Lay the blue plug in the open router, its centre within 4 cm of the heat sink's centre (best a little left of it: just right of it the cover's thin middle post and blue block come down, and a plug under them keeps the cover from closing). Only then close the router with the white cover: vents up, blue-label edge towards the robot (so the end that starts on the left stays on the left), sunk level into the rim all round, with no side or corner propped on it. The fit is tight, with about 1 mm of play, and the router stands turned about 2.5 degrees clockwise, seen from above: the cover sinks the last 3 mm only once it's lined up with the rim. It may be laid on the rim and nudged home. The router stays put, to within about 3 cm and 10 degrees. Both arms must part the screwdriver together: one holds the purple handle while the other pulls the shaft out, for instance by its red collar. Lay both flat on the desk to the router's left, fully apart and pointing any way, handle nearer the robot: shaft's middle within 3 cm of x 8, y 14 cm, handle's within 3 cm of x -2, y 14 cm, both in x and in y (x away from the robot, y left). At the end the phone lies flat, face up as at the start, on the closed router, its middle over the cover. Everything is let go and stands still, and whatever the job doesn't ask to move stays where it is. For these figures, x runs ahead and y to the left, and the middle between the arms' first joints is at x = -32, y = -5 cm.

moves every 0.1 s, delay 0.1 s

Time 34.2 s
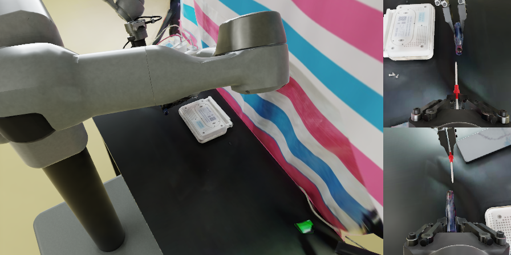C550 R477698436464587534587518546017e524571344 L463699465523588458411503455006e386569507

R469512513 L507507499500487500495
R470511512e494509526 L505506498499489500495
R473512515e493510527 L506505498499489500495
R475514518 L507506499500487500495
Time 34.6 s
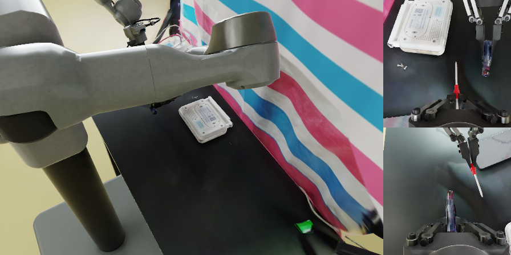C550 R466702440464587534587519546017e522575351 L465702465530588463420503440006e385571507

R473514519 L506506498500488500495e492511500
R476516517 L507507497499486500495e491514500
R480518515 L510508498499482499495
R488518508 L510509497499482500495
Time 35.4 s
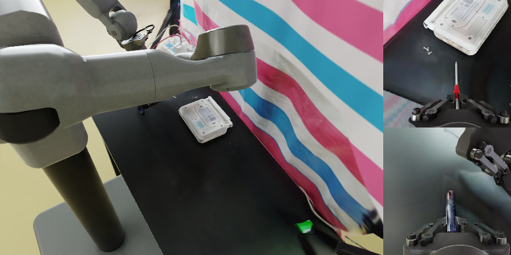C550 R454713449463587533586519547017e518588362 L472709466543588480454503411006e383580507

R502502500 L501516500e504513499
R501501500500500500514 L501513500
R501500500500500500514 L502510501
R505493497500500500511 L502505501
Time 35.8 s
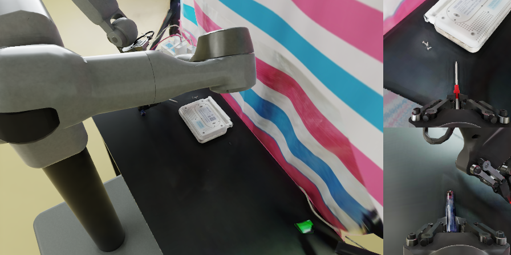C550 R454714449463587533586519546022e518588362 L472714465544588482458502409006e385584507

R509485494e507492487 L502502501
R515476489500501499500e510484480 L502499501500500499514
R517472485 L502499501500500499513
R517474485501501498500 L501500501500500500510
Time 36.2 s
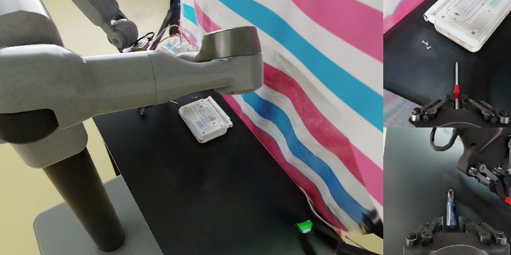C550 R457707445463587533586519547029e520585357 L473715465544588482457503410012e386584507

R517479479502502497516 L500494501
R517482473503503497516 L501488501
R517485470503503497511e507475468 L502485500
R518486469503504497516e505475468 L501483501499498500500
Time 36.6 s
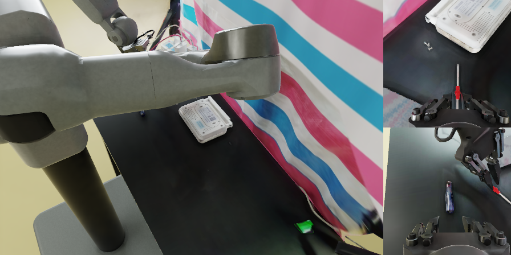C550 R463698437467587537588514545043e524577345 L473712465544588482457503410018e384583507

R518486467503503497514 L501481503499495500500
R518487467503503497509 L502480503500495500500
R519487468503504496516 L502487505500492500512
R518486468503504496514 L502493508499489501512e490504499
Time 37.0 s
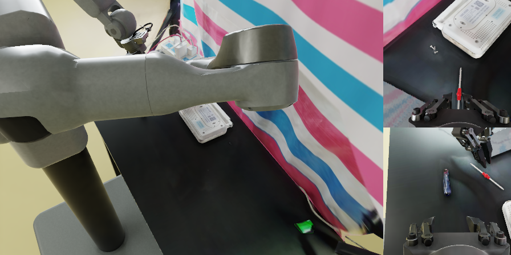C550 R469693424472586542590508542059e525569331 L473706467544589485464502407020e380581507

R517486467504504497509 L500498508499489502509
R517486468504504497521 L501498508500488501511
R518486467503504497519 L500499508500488501509
R517486470503504497513 L499499507499488502506
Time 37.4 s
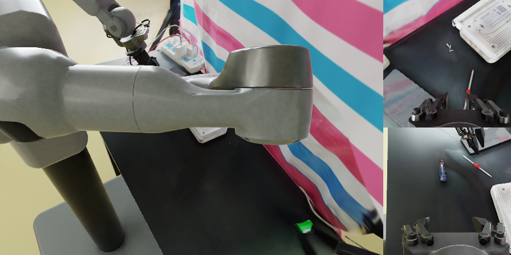C550 R474687411478585548592502539080e523564313 L473705471544589492481501402035e377582507

R515489475503504498500 L500499511499486502510
R512490479503503498500 L500499513499484502509
R508494488 L499499514500482502514
R503498496 L500498513500482502509
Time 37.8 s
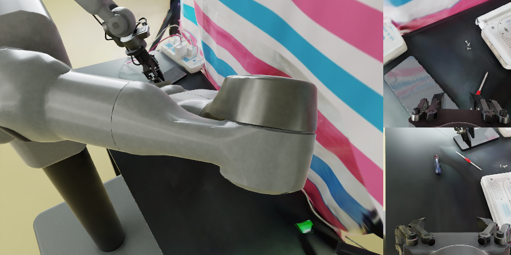C550 R479683402482584552593497536088e519561297 L472705476541591501503500400047e377583507

L501499511499483502514
L502499512499483502510
L502499513499483503514
L502499515500482503509
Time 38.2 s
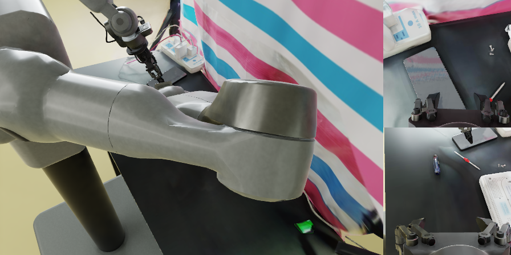C550 R479683402483584552593497536088e518561296 L472704481536593511530499405063e378585507

L502499515500483502514
L501499513500485502510
L501500510500489501506
L503500507500492501513
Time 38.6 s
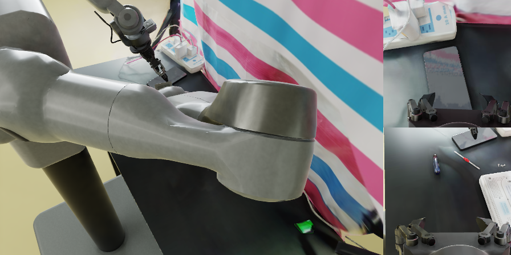C550 R480683401483584552593497535088e518561296 L472704487529594518551500414078e380586507

L500500507500492501512
L502499507500492501508e501507499
L500500507500492501500e501507499
L502500505500494500500
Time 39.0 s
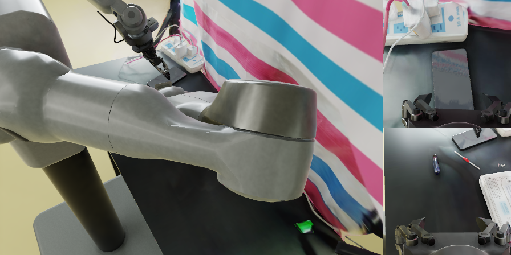C550 R480683401483584552593497535088e518561296 L472704490525594521561501421089e381587507

L501500505500495501500
L501500506500493501500
L502500504500496500500
hold
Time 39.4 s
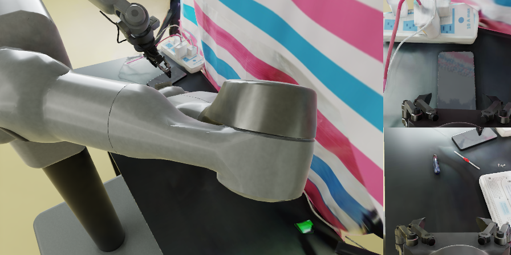C550 R480683401483584552593497535088e518561296 L472704491522595523567502426089e382588507

hold
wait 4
L502506501
L503513502
L503522505500499500500
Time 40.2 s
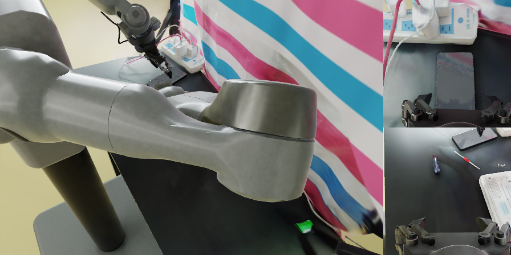C550 R480683401483584552593497535088e518561296 L473705492523595522567501426089e384589506

L503528507
L502524506
L501517505
L500508503
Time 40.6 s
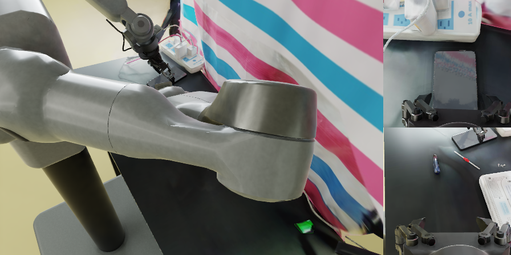C550 R480683401483584552593497535088e518561296 L475714493523595522568501426089e388592506

L498504502
L499501501500499501460
L499501501500499501460
L500500500501500500460e497504499
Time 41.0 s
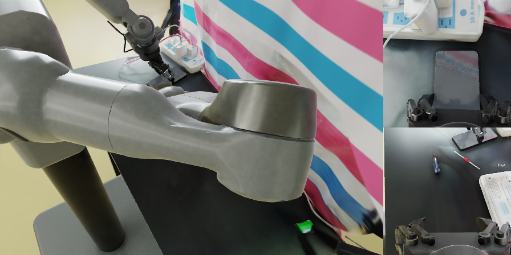C550 R480683401483584552593497535088e518561296 L475715494522595523568502427078e389593506

L499500500501500500460e496504499
L498500500500500500460
L498500500499500500460
L499488498
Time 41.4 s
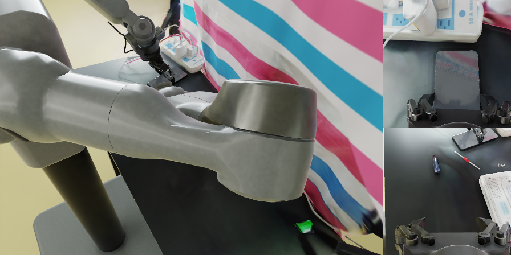C550 R480683401483584552593497535088e518561296 L475715494522595523568502426078e388594505

L500475497
L504466496
L506466495
L503480497
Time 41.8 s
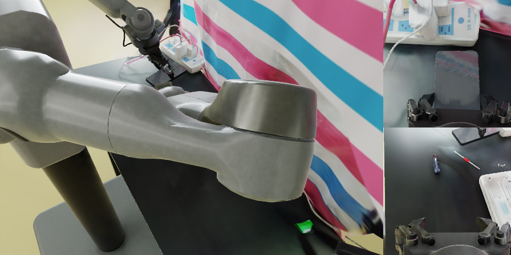C550 R480683401483584552593497535088e518561296 L475707493522595523568502427078e386591506

L502492499
hold
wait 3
L505498493
L510499485
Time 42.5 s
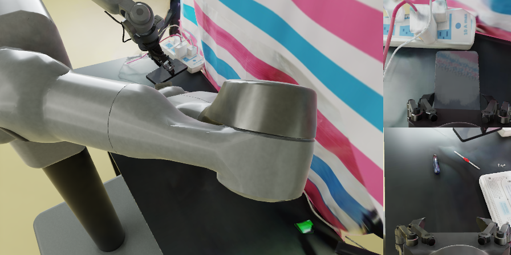C550 R480683401483584552593497535088e518561296 L475703492522595523568502427078e386590506

L518498473
L520499468500502500490
L519499468
L519499469e521516494
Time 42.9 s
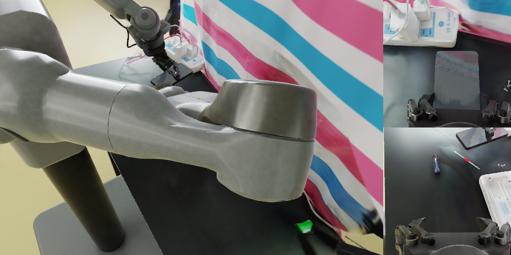C550 R480683401483584552593497535088e518561296 L482703483522595523568502426078e393592505

L519499469e522518493
L520500467
L520499469500501500490
L520499470
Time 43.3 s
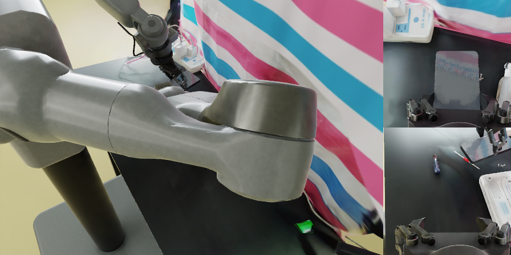C550 R480683401483584552593497535088e518561296 L489702470522595523567502426078e403597502

L520499470500501500490
L520500470e524514488
L521500469500501499490e524514486
L520500469
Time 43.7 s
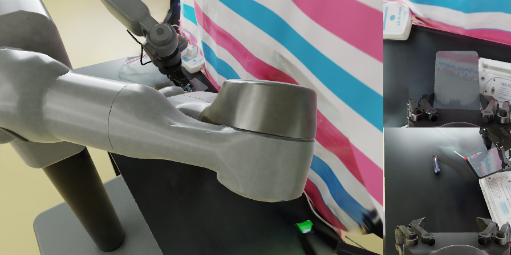C550 R480683401483584552593497535088e518561296 L496702457522595523566503425078e414602498

L520499471500501500490
L520499470
L520499470
L518503472499501500490
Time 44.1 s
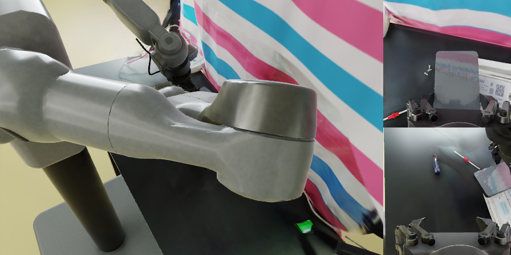C550 R480683401483584552593497535088e518561296 L504701445523595523565503424078e425605491

L518506474
L512512483e519501486
L507515490e514499490
L502513500
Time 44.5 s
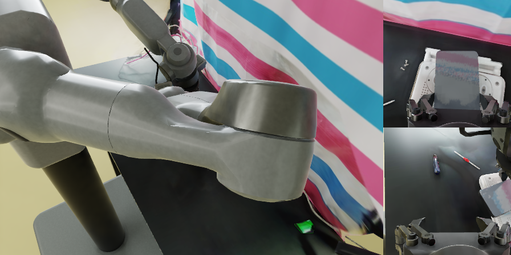C550 R480683401483584552593497535088e518561296 L510704435523595521564501423078e433607485

L502509499
L501505498
L501503498
L501501499500500500514
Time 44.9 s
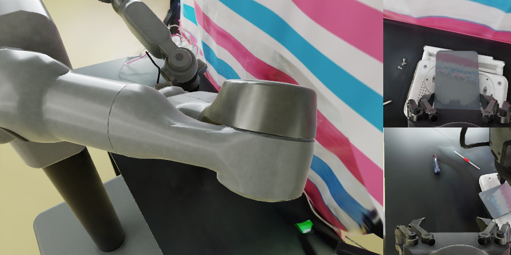C550 R480683401483584552593497535088e518561296 L510707435523595522564502424078e435607484

L501501499500500500513
L500490499500500500511e505487502
L500479499e505481505
L499460502
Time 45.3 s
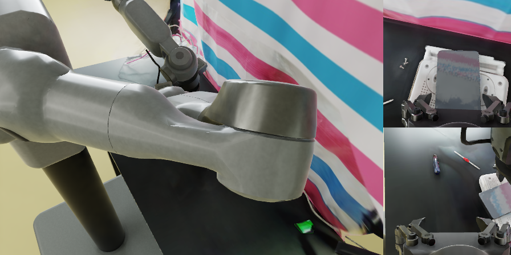C550 R480683401483584552593497535088e518561296 L510704435522595522565502424089e435605485

L493450505
L495455505
L496467502
L496485501e500483505
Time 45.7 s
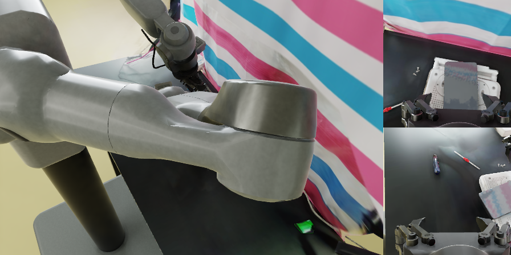C550 R480683401483584552593497535088e518561296 L508687438523595522565502424089e433596489

L500495500e502488501
hold
L499502497
L499501497
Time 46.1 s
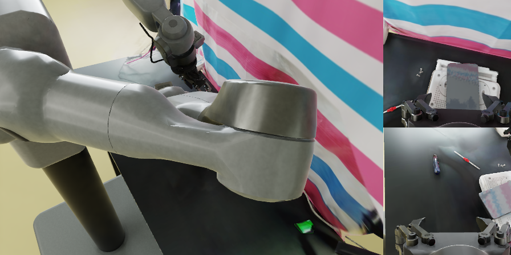C550 R480683401483584552593497535088e518561296 L508684438523595522565502424089e433592491

hold
hold
hold
hold
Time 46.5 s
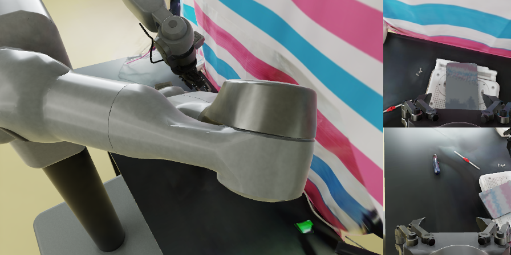C550 R480683401483584552593497535088e518561296 L507684438523595522565502424089e433592491

hold
hold
hold
hold
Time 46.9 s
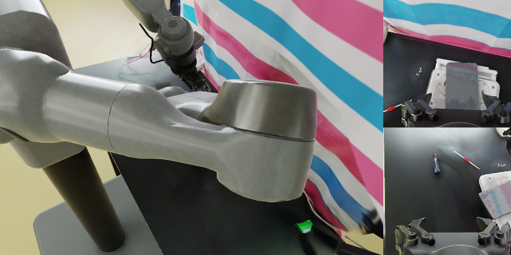C550 R480683401483584552593497535088e518561296 L507684438523595522565502424089e433592491

hold
hold
hold
hold
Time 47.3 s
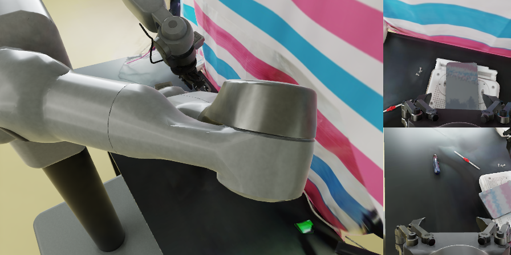C550 R480683401483584552593497535088e518561296 L507684438523595522565502424089e433592490

done
